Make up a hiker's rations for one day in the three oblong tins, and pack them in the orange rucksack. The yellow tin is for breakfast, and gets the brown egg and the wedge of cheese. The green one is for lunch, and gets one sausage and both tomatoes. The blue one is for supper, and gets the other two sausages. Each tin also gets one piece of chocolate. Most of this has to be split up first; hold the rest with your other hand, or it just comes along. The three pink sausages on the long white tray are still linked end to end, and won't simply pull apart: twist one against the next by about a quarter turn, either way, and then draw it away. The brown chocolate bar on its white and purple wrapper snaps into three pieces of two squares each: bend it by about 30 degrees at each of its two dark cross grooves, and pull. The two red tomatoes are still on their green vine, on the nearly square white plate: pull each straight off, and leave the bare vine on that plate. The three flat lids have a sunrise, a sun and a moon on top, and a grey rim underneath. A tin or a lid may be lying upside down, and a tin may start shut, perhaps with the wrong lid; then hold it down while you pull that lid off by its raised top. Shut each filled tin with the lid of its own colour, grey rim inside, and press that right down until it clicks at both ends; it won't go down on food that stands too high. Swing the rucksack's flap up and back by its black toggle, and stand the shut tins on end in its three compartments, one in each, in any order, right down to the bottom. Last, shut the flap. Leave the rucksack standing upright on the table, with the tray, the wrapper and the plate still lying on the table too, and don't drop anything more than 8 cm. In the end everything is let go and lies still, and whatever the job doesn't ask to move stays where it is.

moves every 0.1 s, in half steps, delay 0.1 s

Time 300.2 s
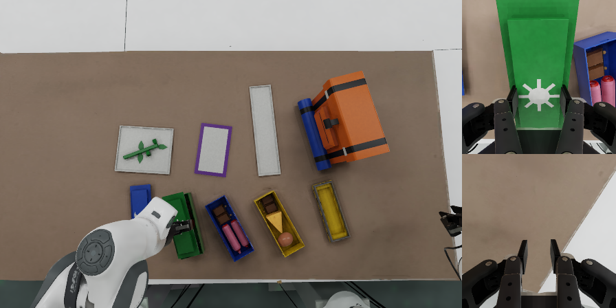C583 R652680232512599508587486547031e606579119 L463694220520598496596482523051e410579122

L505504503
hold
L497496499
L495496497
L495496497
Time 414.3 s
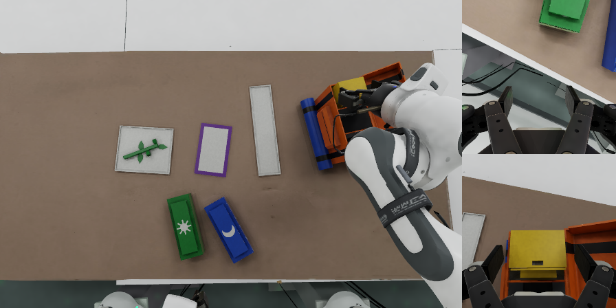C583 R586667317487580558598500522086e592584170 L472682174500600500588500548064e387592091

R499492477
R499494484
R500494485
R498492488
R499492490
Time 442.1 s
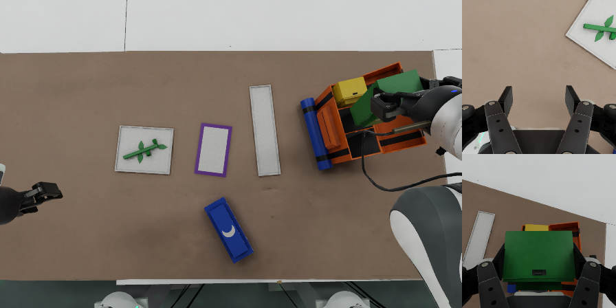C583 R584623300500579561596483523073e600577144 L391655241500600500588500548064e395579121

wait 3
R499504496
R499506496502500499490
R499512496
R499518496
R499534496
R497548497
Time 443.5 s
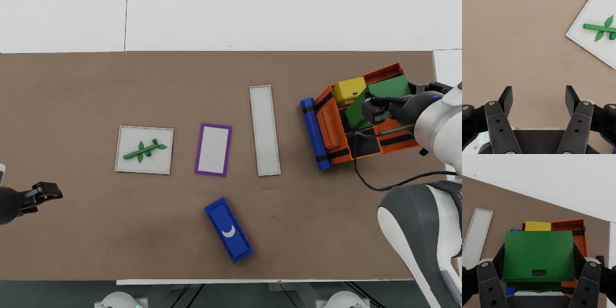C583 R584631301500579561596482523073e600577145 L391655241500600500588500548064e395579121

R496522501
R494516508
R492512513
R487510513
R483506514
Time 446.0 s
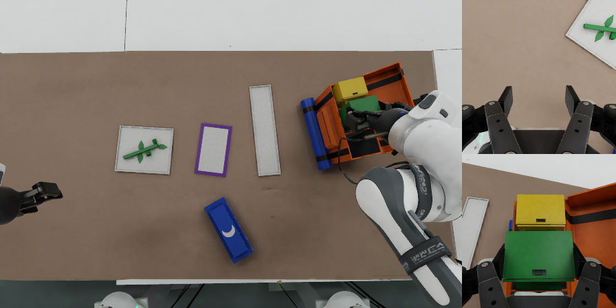C583 R589667303488580558597498522073e601579157 L391656241500600500588500548064e395579121

R501528489
R501526489
R501524489
R501524491
R501524491
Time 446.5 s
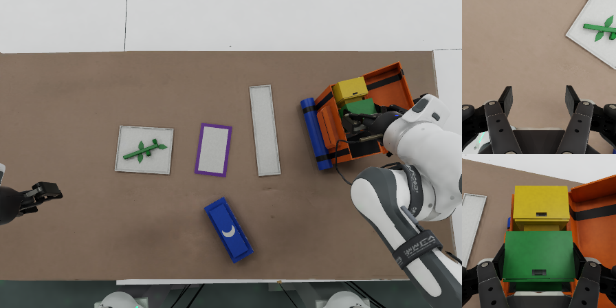C583 R588671303488580558597499523073e601579159 L391655241500600500588500548064e395579121

R501518491
R501512491
R501508491
R499506492
R499504492
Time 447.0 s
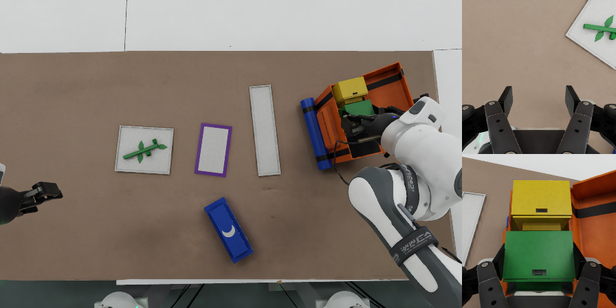C583 R589673303487580559597499523073e601579160 L391655241500600500588500548064e395579121

R499502492
R502500493
R503498495
R503498495
R501498496
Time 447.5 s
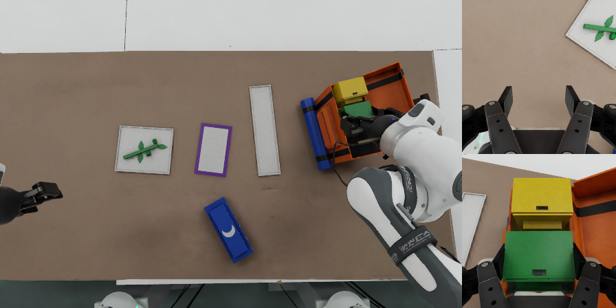C583 R588674303487579559597500523073e601579160 L391655241500600500588500548064e395579121

R501498496
R501498496
R501498496
R501498496
R501498496
R501498496
R501498496
R499498496
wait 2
R499498498500500500514
R499498498500500500514
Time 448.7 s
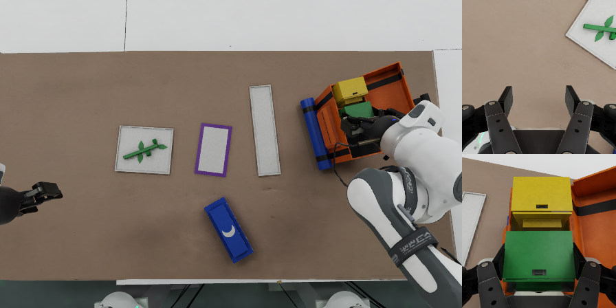C583 R589674302487579559597500523073e601579159 L391655241500600500588500548064e395579121

R499498498500500500514
R500500500500500500511
R499506498
R499512498
R500514500
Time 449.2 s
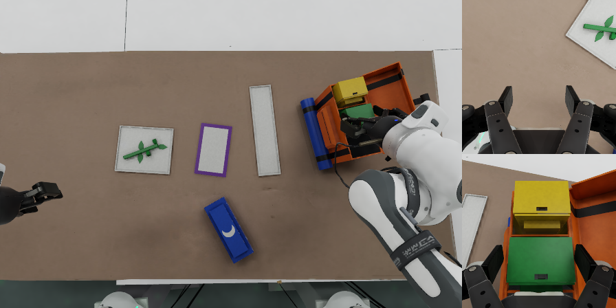C583 R589672302486579560597499523086e601579158 L391655241500600500588500548064e395579121

R499510503
R499506504
R500504506
R498504507
R499502504
R499500503
R502486493
R503472482
R498450461496498499500
R494428441491498497500
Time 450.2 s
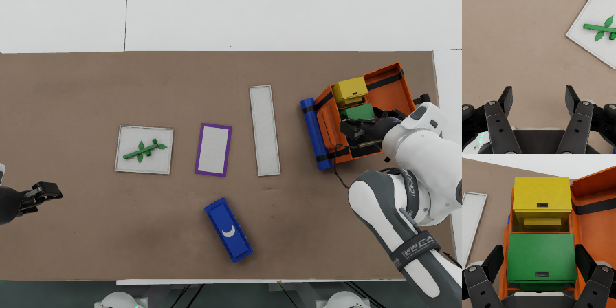C583 R589673301486579560597500523086e601579157 L391655241500600500588500548064e395579121

R477422423484498495500
R465424417479500492500
R460436421478500490500
R450456428477500488500
R446472437475500487500
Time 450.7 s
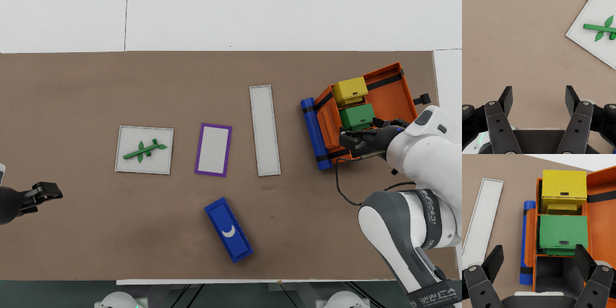C583 R581662288487586549596500527086e602577145 L391655241500600500588500548064e395579121

R440482444472500486500
R460486467482500489500
R457488470482500489500
R451494465479500488500
R438500459474500485500
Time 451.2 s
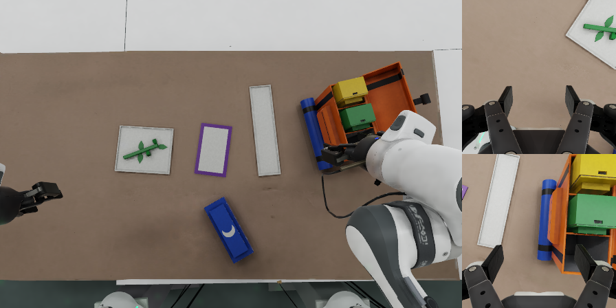C583 R570660277490593535595499530086e600577141 L391655241500600500588500548064e395579121

R450496474481502487500
R447502479481502487500
R443510480479500486500
R433516475474500485500
R446512490481500487500
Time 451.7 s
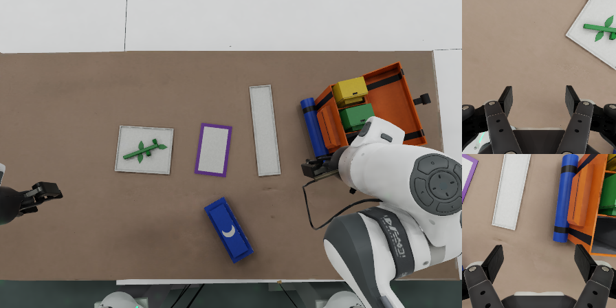C583 R559661267495598520594498533086e599577143 L391655241500600500588500548064e395579121

R444514491481500487500
R441518487479500486500
R433520480474500483500
R446514490481500487500
R443516491481500487500
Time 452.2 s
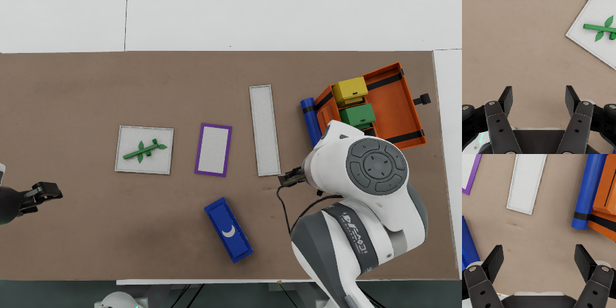C583 R547665259501600505593497536086e595578150 L391655241500600500588500548064e395579121

R440520490479500486500
R431524482476500483500
R443518493481500487500
R441524494481500485500
R441526492479500486500
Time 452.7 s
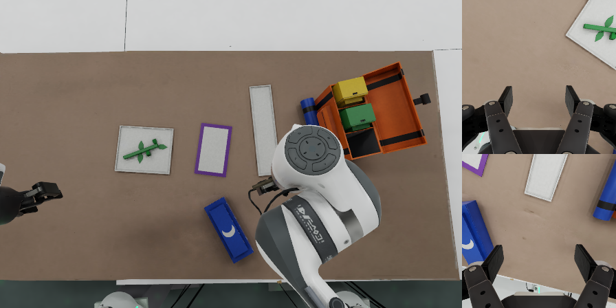C583 R535669252507599490592497539086e591580159 L391655241500600500588500548064e395579121

R432530484476498485500
R444522495481500487500
R439526494481500487500
R436530491479500486500
R428534485476498485500
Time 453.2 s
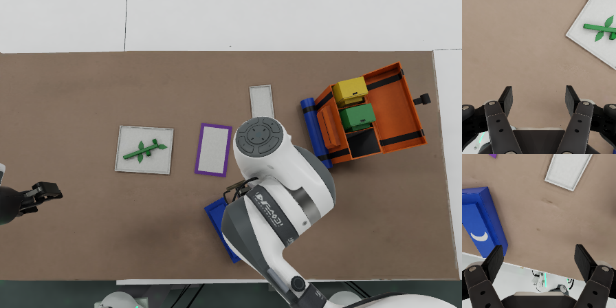C583 R524673246513596476591498542086e585585170 L391655241500600500588500548064e395579121

R441528494481500487500
R437534495481500487500
R437538493479500486500
R431542487474498485500
R442534496482500489500
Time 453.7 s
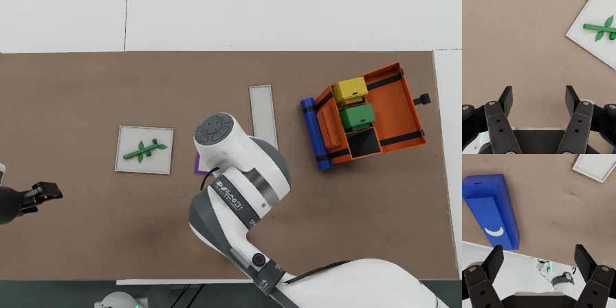C583 R514679239521590463589498545086e577593180 L391655241500600500588500548064e395579121

R437542495480500490500
R437546493477500488500
R431552487475500487500
R441542494480502490500
R442552496482502491500
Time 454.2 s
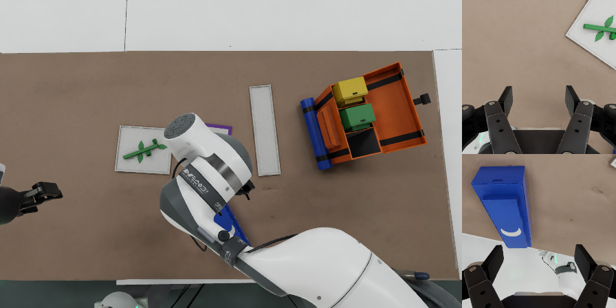C583 R503687234528582451587499548086e567606190 L391655241500600500588500548064e395579121

R449554498483502493500
R453552498483502493500
R457548497486504494500
R465538501488504495500
R470532503491506497500
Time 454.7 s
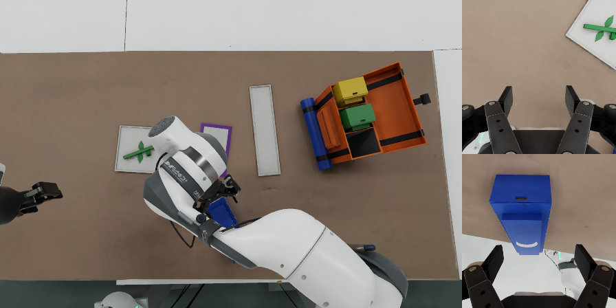C583 R496696231534575444586500551086e557622196 L391655241500600500588500548064e395579121

R477526505492506496500
R478522505495506497500
R480522504495506497500
R482522504497506497500
R484522503497506497500
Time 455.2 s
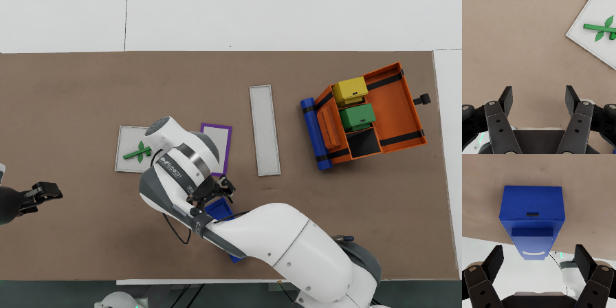C583 R493700230535572440586501551086e553632197 L391655241500600500588500548064e395579121

R484522503497506497500
R487520504497506499500
R489516506497506499500
R494512506499506498500
R496506508499506498500
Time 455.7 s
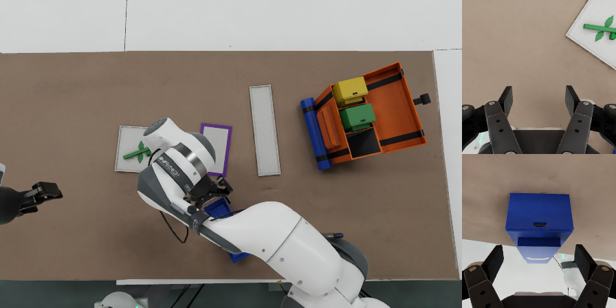C583 R491703229535571439586501551086e550638197 L391655241500600500588500548064e395579121

R496504506499506498500
R497504505501506497500
R497506505e499516504
R497506505
R499504504
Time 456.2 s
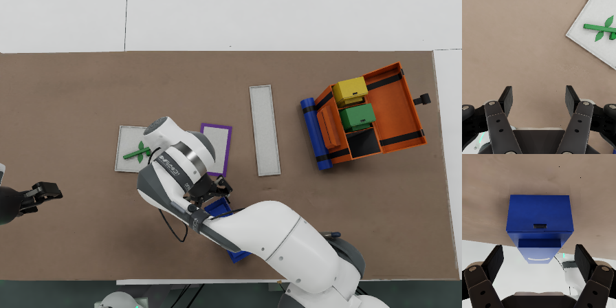C583 R491703229535571439587501550086e550640198 L391655241500600500588500548064e395579121

R502504508
R504502507
R504500505
hold
hold
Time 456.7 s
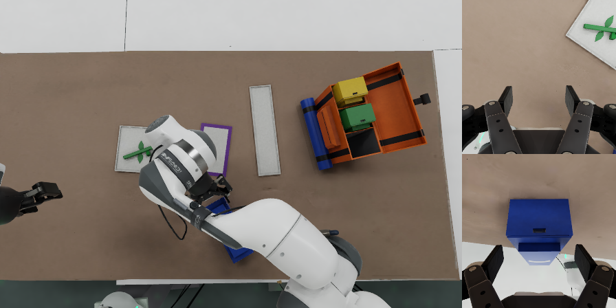C583 R491704230534571438587500549086e549642198 L391655241500600500588500548064e395579121

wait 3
R501506497
R501512497
R501526497501498502500
R501536497
R502534499
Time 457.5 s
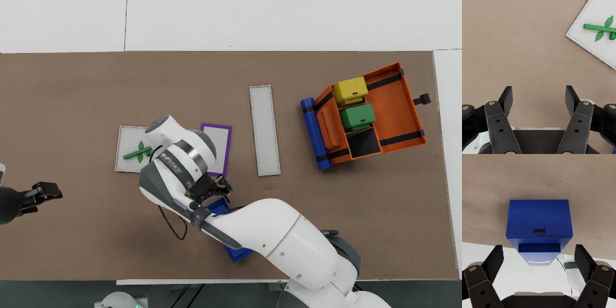C583 R490705230534571438587500549086e549642198 L391655241500600500588500548064e395579121

R506532498
R504528501
R504528501
R505526503
R505526503
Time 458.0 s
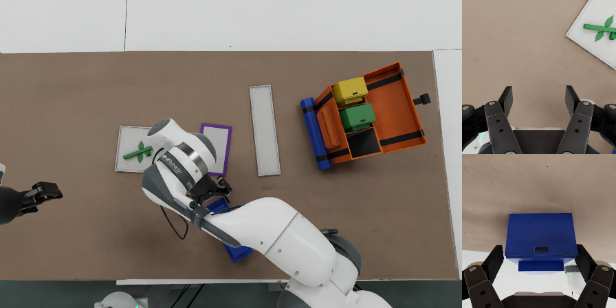C583 R490710230535571438587500549086e550642199 L391655241500600500588500548064e395579121

R505526503
R503526503
R503522503
R503518503
R503514503
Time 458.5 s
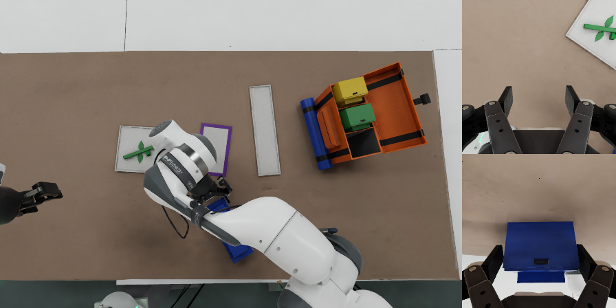C583 R490712230535571438587500549086e550643199 L391655241500600500588500548064e395579121

R503512503
R503510503
R503510503
R505506503
R507502502
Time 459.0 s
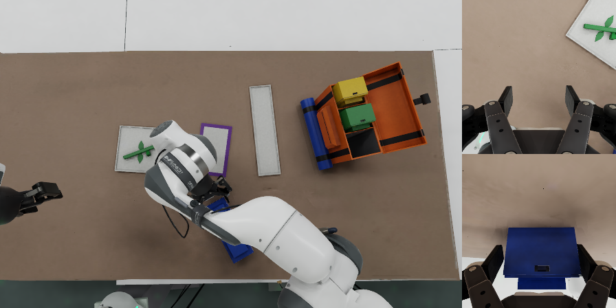C583 R490714230534571438587500549086e550643199 L391655241500600500588500548064e395579121

R504496501
R504492501
R502490499
R502492499
hold
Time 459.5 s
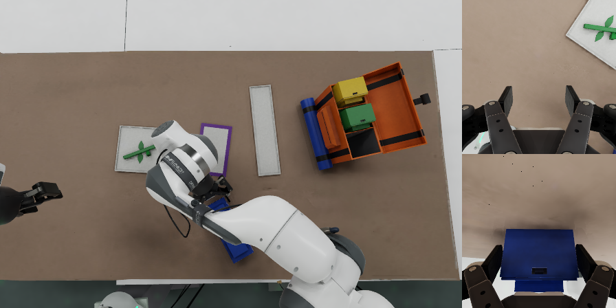C583 R491714230534571438587501549086e551642199 L391655241500600500588500548064e395579121

hold
R501504502
R501504502
R499504503
hold
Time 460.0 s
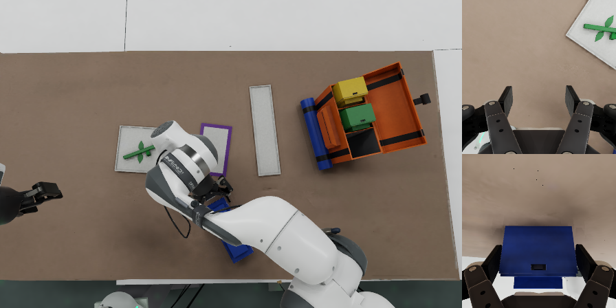C583 R491714230534571439587501550086e551640199 L391655241500600500588500548064e395579121

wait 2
R497502499
R497502499
Re496512499
Re496512499
Re496512499
R497502499500500500460e496512499
R497502499500500500460e496512499
R497502499500500500460
R497502499500500500460
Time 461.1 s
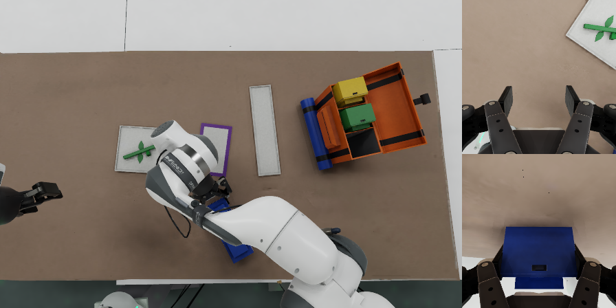C583 R491714230534571439587501550073e551640199 L391655241500600500588500548064e395579121

R497502499500500500460
R497502499500500500460
hold
hold
hold
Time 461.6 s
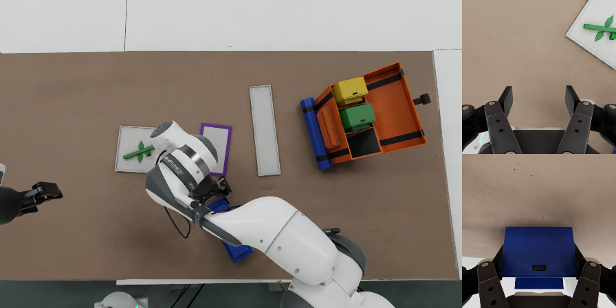C583 R491714230535571439587501550073e551640199 L391655241500600500588500548064e395579121

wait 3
R499494498503502503490
R501486497508502504490
R503466491521502512490
R508446485533502517490
R520422477543502522490
R541400464548500520490
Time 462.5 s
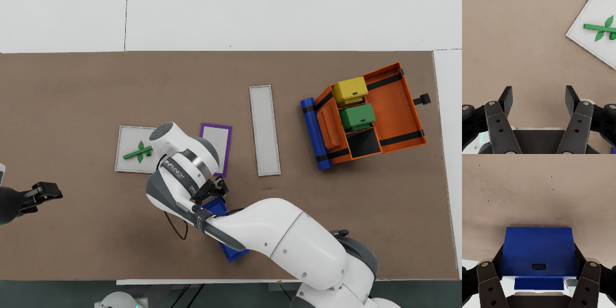C583 R487713231527579445587504549073e555630197 L391655241500600500588500548064e395579121

R561392455550502518490
R578394448551504515490
R587406443551506515490
R590414440550508518490
R591420437550512519490
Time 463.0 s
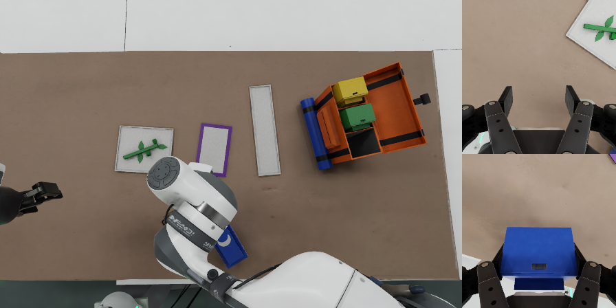C583 R486697227513595472585504552073e570598181 L391655241500600500588500548064e395579121

R589422438549514522490
R589412442545516523490
R588400448545516523490
R590376460541518523490
R589356471538520521490
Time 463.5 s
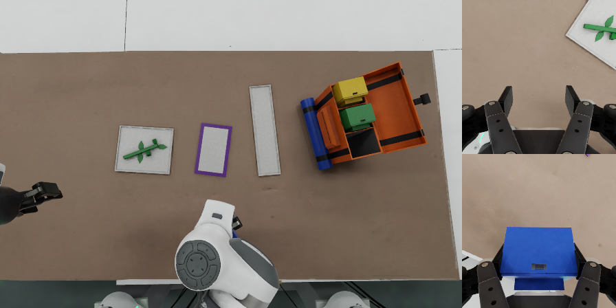C583 R493684218499600501586500552073e585580152 L391655241500600500588500548064e395579121

R596350490534520521490
R599350508532520521490
R614366535530520520490
R624380553528518521490
R631394567523516520490
